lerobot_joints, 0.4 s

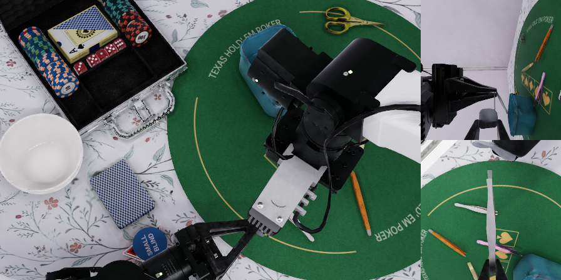R joints 46 105 90 -75 -4 -99, 230 -148 135, -5 4 -100, 58 81 1, 6. L joints -78 119 44 75 -18 90, 155 -79 136, 50 -87 0, 0 1 -100, 17. Camera -16 6 879, 36 -5 -93, -1 -100 5
{"right_j1.pos": 45.6, "right_j2.pos": 105.3, "right_j3.pos": 89.8, "right_j4.pos": -74.6, "right_j5.pos": -4.3, "right_j6.pos": -99.1, "right_grip.pos": 7, "left_j1.pos": -78.0, "left_j2.pos": 119.1, "left_j3.pos": 43.5, "left_j4.pos": 74.9, "left_j5.pos": -17.5, "left_j6.pos": 89.8, "left_grip.pos": 18}

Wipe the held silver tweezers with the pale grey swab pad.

{"right_j1.pos": 45.6, "right_j2.pos": 105.3, "right_j3.pos": 89.7, "right_j4.pos": -74.6, "right_j5.pos": -4.1, "right_j6.pos": -99.1, "right_grip.pos": 3, "left_j1.pos": -77.9, "left_j2.pos": 119.2, "left_j3.pos": 43.5, "left_j4.pos": 75.4, "left_j5.pos": -17.3, "left_j6.pos": 89.7, "left_grip.pos": 16}
